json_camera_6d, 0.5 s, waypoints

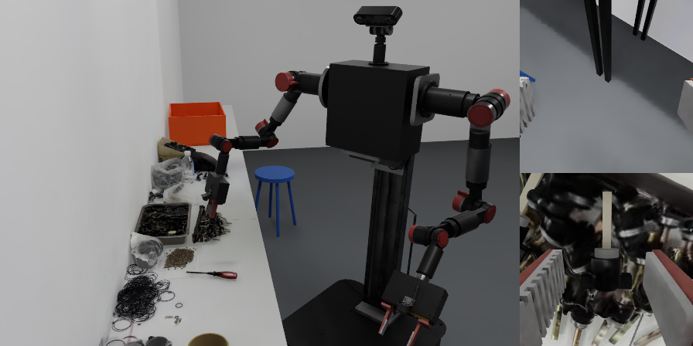R -205 167 1911, -24 94 24, -41 -32 85, 39. L 347 417 1164, -50 81 -29, -73 -21 65, 70. Base. Camera 872, 0 -94 -34
{"right": {"position": [-0.205, 0.167, 1.911], "rotation": [-0.880, -0.102, -0.464, -0.412, -0.321, 0.852], "gripper": 0.039}, "left": {"position": [0.347, 0.417, 1.164], "rotation": [-0.469, -0.539, -0.700, -0.727, -0.213, 0.652], "gripper": 0.070}, "base": [0.000, 0.000, 0.000]}

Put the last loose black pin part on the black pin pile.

{"right": {"position": [-0.206, 0.145, 1.890], "rotation": [-0.880, -0.118, -0.460, -0.406, -0.317, 0.857], "gripper": 0.056}, "left": {"position": [0.347, 0.417, 1.164], "rotation": [-0.469, -0.539, -0.700, -0.727, -0.215, 0.652], "gripper": 0.070}, "base": [-0.001, 0.000, -0.001]}
